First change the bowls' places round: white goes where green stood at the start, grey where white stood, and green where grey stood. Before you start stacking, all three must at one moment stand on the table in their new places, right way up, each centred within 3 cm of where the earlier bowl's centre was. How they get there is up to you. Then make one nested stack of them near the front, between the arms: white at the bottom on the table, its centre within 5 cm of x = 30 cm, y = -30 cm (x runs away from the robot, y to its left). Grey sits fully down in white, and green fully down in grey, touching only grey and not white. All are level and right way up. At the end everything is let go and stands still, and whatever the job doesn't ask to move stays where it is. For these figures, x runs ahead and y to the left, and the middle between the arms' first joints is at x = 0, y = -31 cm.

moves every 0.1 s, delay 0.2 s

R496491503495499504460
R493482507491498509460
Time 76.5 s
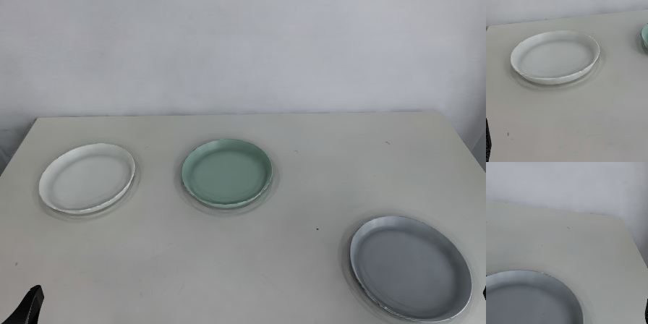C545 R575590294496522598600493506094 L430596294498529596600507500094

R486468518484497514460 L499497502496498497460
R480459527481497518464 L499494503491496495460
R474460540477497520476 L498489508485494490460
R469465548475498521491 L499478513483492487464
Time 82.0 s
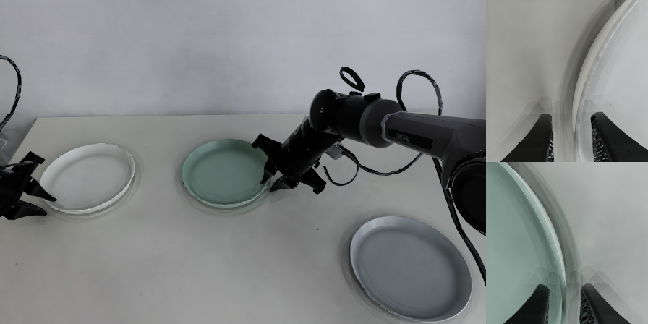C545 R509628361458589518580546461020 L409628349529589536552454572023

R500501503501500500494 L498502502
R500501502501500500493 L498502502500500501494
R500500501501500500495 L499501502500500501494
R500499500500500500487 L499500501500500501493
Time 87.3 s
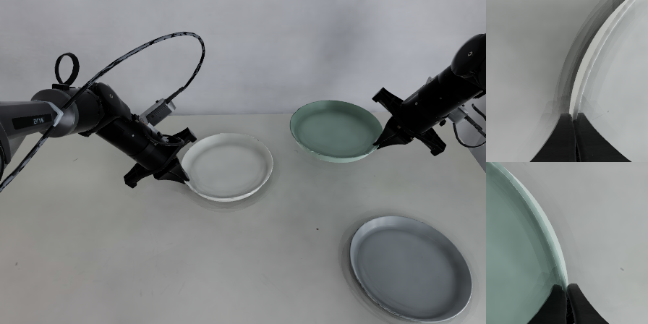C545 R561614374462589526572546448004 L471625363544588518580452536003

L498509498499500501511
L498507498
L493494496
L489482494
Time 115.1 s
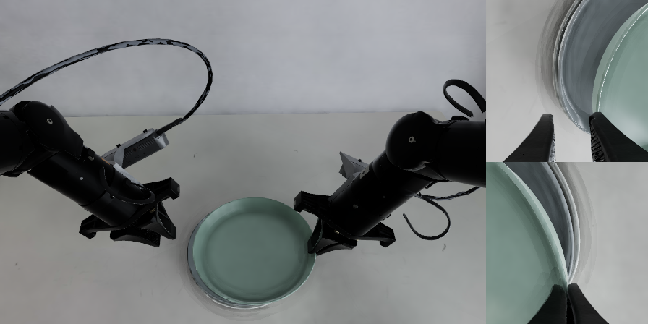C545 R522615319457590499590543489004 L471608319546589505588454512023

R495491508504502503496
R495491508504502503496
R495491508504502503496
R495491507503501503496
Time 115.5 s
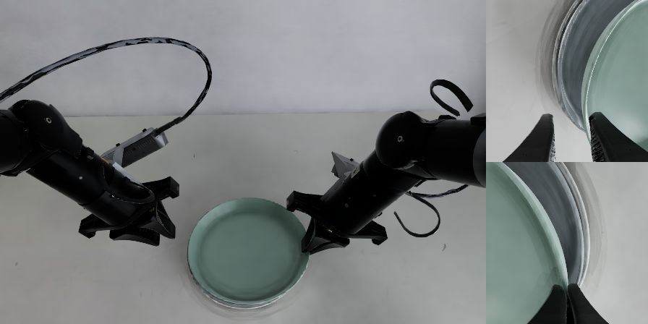C545 R521616320457590499590543490004 L471608319546589505588454512023

R497492505503501502496
R498494503
R500496501
R500498501
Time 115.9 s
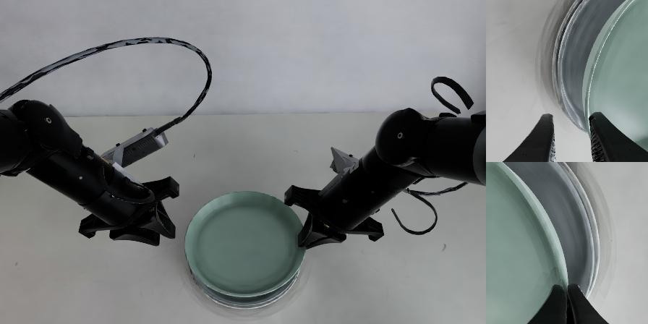C545 R520615321455589501589545489004 L471608319546589505588454512023

hold
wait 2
R499506500
R498513501
R498518500
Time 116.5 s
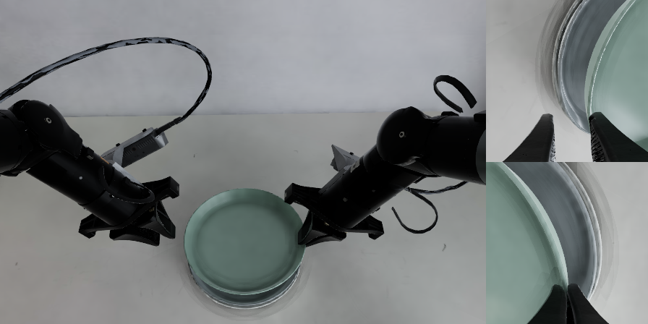C545 R520614322455589503588545490004 L471608319546589505588454512023

R500523499
R501524497
R501522497
R501518497
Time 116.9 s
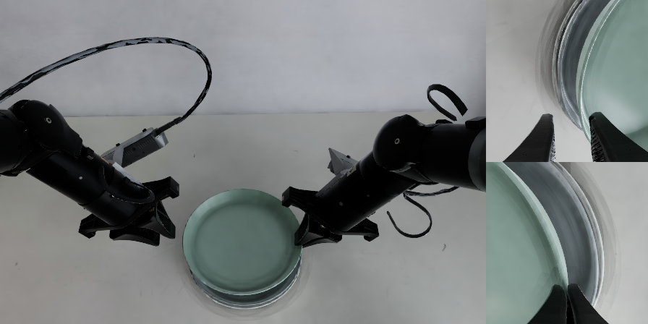C545 R519617323454589505588547491004 L471608319546589505588454512023

R501516497
R502513496
R502511496
R502509496
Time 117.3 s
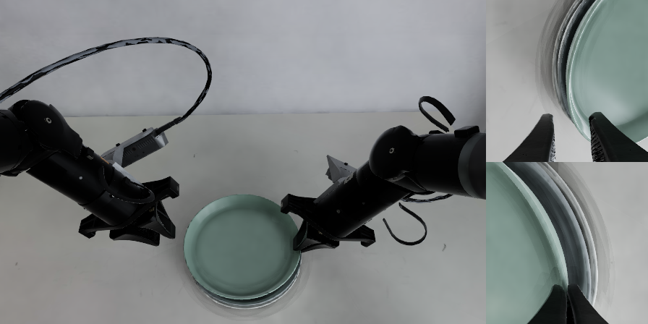C545 R519620323454588505588547491004 L471608319546589505588454512023

R502508496
R502506496
R502503496
R502503496497499499514
R502503496497499499508
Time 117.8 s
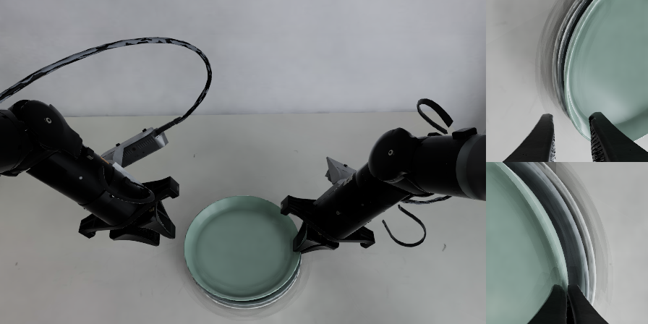C545 R519621323454588505588547491004 L471608319546589505588454512023

R502502497498499499505
R502503497
R506493497
R510484496
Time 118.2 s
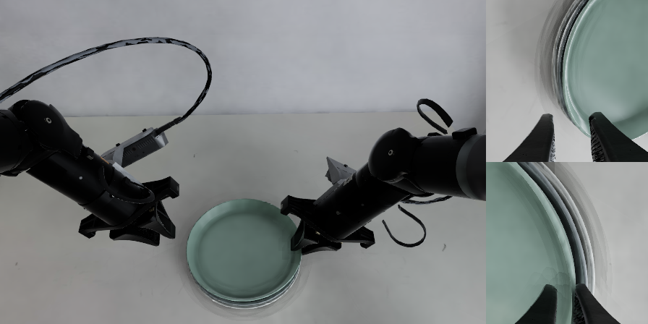C545 R519621323454588505588547490013 L471608319546589505588454512023

R515471496
R519460498
R518461498500501500511
R517467498500501500511
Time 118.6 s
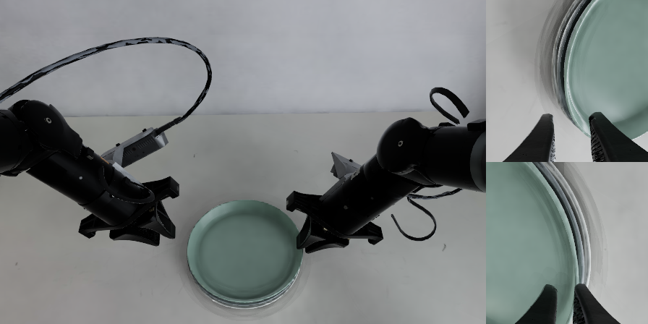C545 R521616322454589503588546491013 L471608319546589505588454512023

R511481498500500500506
R507491499
R503497499
R502498500
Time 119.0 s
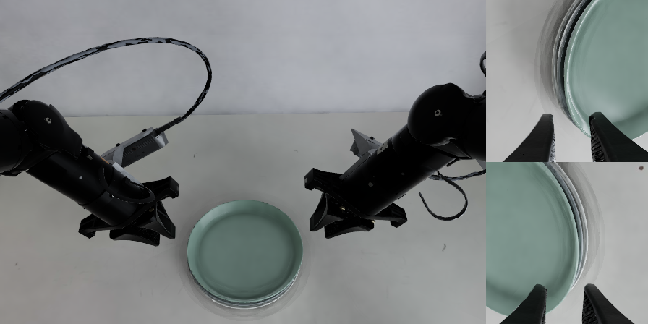C545 R525606321454589503588546491023 L471608319546589505588454512023

R502498500
R502498500
R502498500
hold
hold
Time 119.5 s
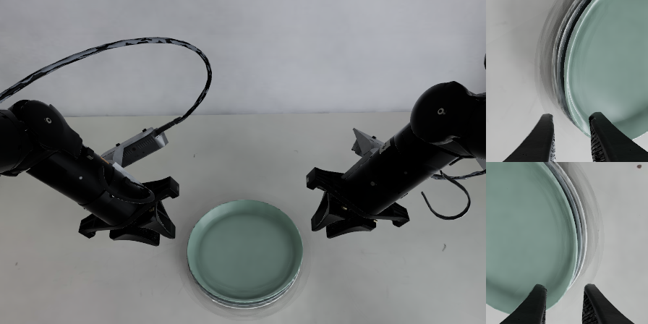C545 R526606321454589503588546491023 L471608319546589505588454512023

hold
hold
hold
hold
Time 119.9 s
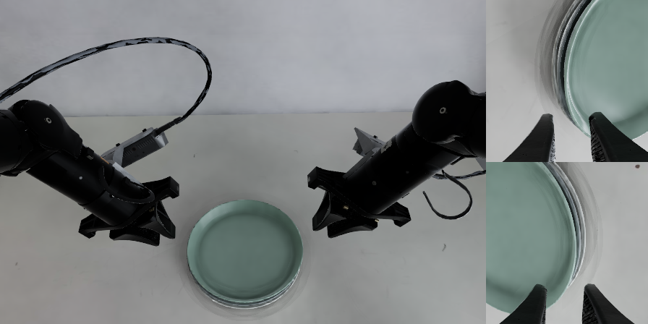C545 R526606321454589503588546491023 L471608319546589505588454512023

hold
hold
hold
hold
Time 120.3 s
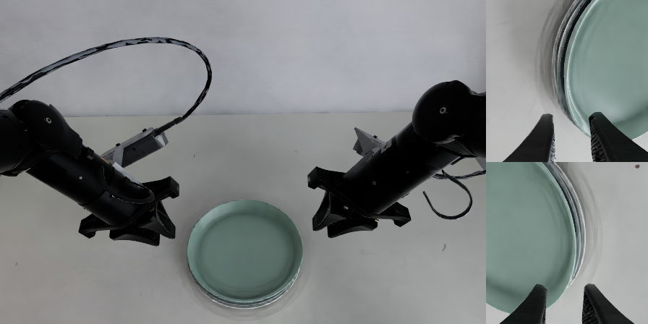C545 R526606321454589503588546491023 L471608319546589505588454512023

hold
hold
hold
hold
